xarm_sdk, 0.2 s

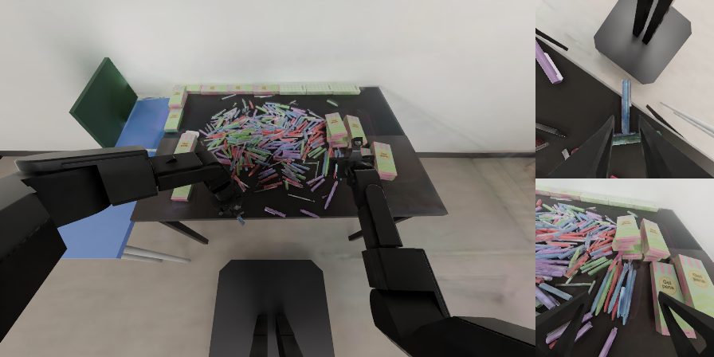R 600 -271 103, 82 -10 -56, -2 -99 14, 99. L 427 144 26, -28 -20 -94, -60 80 0, 33. Base. Camera 217 25 626, 50 0 -87, 0 -100 0
right.set_servo_cartesian([599.6, -270.9, 103.4, 166.2, -54.7, 9.9])
right.set_gripper_position(842)
left.set_servo_cartesian([426.9, 144.5, 25.8, 179.8, -20.1, -143.0])
left.set_gripper_position(279)
base.move(0.0, 0.0, 0.0)

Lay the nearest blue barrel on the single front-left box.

right.set_servo_cartesian([599.5, -270.9, 103.2, 166.2, -54.6, 9.9])
left.set_servo_cartesian([426.1, 144.2, 21.1, 179.6, -20.1, -142.9])
left.set_gripper_position(286)
